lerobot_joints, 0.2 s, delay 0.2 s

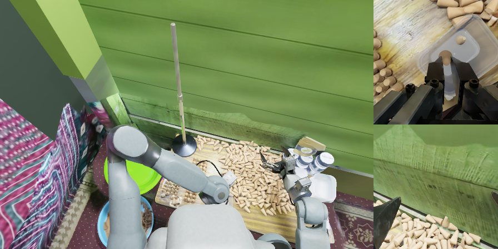R joints -100 61 72 135 40 -32 -23, 422 -341 242, 94 23 -25, 24 -97 3, 101. L joints 127 88 -94 -121 -162 16 -50, 263 -113 101, 17 -17 -97, -76 -65 -2, 10. Camera 25 29 1176, 50 0 -87, -2 -100 -2
{"right_j1.pos": -99.9, "right_j2.pos": 61.4, "right_j3.pos": 72.4, "right_j4.pos": 134.6, "right_j5.pos": 39.9, "right_j6.pos": -31.8, "right_j7.pos": -22.9, "right_grip.pos": 100, "left_j1.pos": 127.1, "left_j2.pos": 87.6, "left_j3.pos": -93.7, "left_j4.pos": -120.9, "left_j5.pos": -162.1, "left_j6.pos": 16.2, "left_j7.pos": -49.8, "left_grip.pos": 10}

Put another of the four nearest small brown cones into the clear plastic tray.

{"right_j1.pos": -99.9, "right_j2.pos": 61.4, "right_j3.pos": 72.4, "right_j4.pos": 134.6, "right_j5.pos": 39.9, "right_j6.pos": -31.8, "right_j7.pos": -22.9, "right_grip.pos": 100, "left_j1.pos": 129.2, "left_j2.pos": 87.4, "left_j3.pos": -95.0, "left_j4.pos": -120.2, "left_j5.pos": -161.8, "left_j6.pos": 16.5, "left_j7.pos": -51.0, "left_grip.pos": 4}
